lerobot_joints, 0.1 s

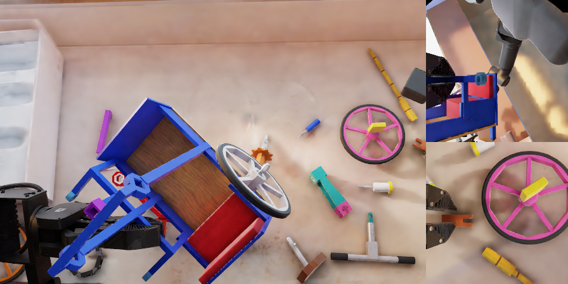R joints -57 -57 77 -88 -16 58 53, 449 -380 21, -3 3 -100, 85 -52 -4, 17. L joints 4 75 -23 -118 -81 -31 63, 239 114 311, -7 -98 21, 46 -22 -86, 10. Camera 159 0 909, 32 6 -94, 2 -100 -6
{"right_j1.pos": -57.4, "right_j2.pos": -56.8, "right_j3.pos": 76.6, "right_j4.pos": -88.4, "right_j5.pos": -16.0, "right_j6.pos": 58.1, "right_j7.pos": 53.5, "right_grip.pos": 16, "left_j1.pos": 4.4, "left_j2.pos": 75.0, "left_j3.pos": -22.7, "left_j4.pos": -118.0, "left_j5.pos": -81.5, "left_j6.pos": -30.8, "left_j7.pos": 62.8, "left_grip.pos": 9}

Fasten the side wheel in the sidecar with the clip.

{"right_j1.pos": -60.6, "right_j2.pos": -62.2, "right_j3.pos": 76.1, "right_j4.pos": -95.3, "right_j5.pos": -17.1, "right_j6.pos": 53.8, "right_j7.pos": 59.4, "right_grip.pos": 0, "left_j1.pos": 4.4, "left_j2.pos": 75.0, "left_j3.pos": -22.7, "left_j4.pos": -118.0, "left_j5.pos": -81.5, "left_j6.pos": -30.8, "left_j7.pos": 62.8, "left_grip.pos": 0}
